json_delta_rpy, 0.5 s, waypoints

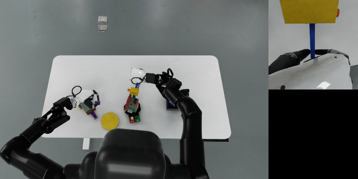R 548 -58 131, 20 -5 -98, 31 95 1, 7, tips -20 121 199, -21 156 219, -32 110 174, -53 115 167, -72 125 156. L 398 177 166, -19 -73 -66, 98 -18 -7, 13, tips 30 117 189, 33 168 199, 39 126 149, 60 131 142, 82 135 135. Camera 15 -40 1221, 40 1 -92, -2 -100 -2

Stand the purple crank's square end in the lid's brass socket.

{"right": {"position": {"x": 0.1, "y": 0.2, "z": -0.1}, "rotation": {"roll": -0.1, "pitch": -0.1, "yaw": 0.1}, "grip": 0.00, "thumb": {"thumb_x": 0.1, "thumb_y": -0.8, "thumb_z": 0.4}, "index": {"index_x": 0.0, "index_y": -0.2, "index_z": 0.0}, "middle": {"middle_x": 0.1, "middle_y": 0.0, "middle_z": -0.2}, "ring": {"ring_x": 0.0, "ring_y": 0.0, "ring_z": -0.1}}, "left": {"position": {"x": 12.5, "y": -113.6, "z": 43.7}, "rotation": {"roll": -33.0, "pitch": 6.1, "yaw": -4.2}, "grip": 0.00, "thumb": {"thumb_x": 0.0, "thumb_y": -0.1, "thumb_z": 0.0}, "index": {"index_x": 0.0, "index_y": 0.9, "index_z": 0.2}}}
